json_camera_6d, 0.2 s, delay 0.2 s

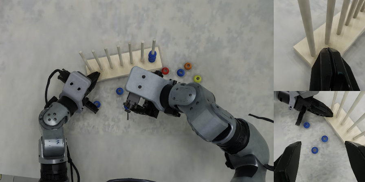R -8 1 717, -66 -10 74, 36 -91 20, 56. L -103 -39 837, 53 -64 56, 80 59 -8, 0. Camera 844, 0 -17 -99
{"right": {"position": [-0.008, 0.001, 0.717], "rotation": [-0.654, -0.405, -0.639, 0.363, -0.909, 0.204], "gripper": 0.056}, "left": {"position": [-0.103, -0.039, 0.837], "rotation": [0.276, -0.490, -0.827, 0.804, 0.590, -0.081], "gripper": 0.000}}

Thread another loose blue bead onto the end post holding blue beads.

{"right": {"position": [-0.020, 0.032, 0.805], "rotation": [-0.633, -0.443, -0.635, 0.446, -0.879, 0.170], "gripper": 0.056}, "left": {"position": [-0.103, -0.034, 0.845], "rotation": [0.270, -0.522, -0.809, 0.808, 0.580, -0.105], "gripper": 0.000}}
